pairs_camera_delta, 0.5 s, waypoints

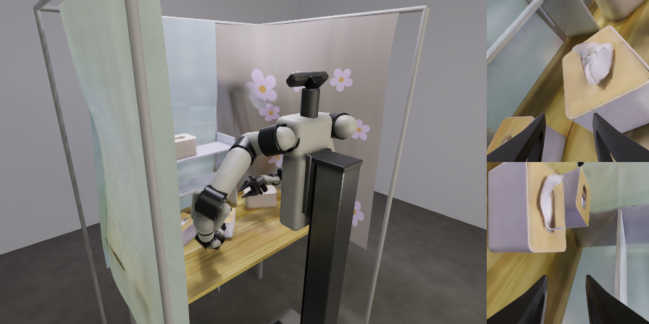R -8 158 1461, -82 49 -29, -44 -87 -23, 33. L -130 256 1295, -2 -11 99, 79 61 8, 41. Camera 795, 0 -94 -34

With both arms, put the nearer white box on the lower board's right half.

R: position x=-38 y=+40 z=+22 rotation rx=+0.1 ry=+2.3 rz=-7.3 grip=-18 | L: position x=+29 y=+29 z=-2 rotation rx=-2.9 ry=-8.3 rz=+1.7 grip=-25
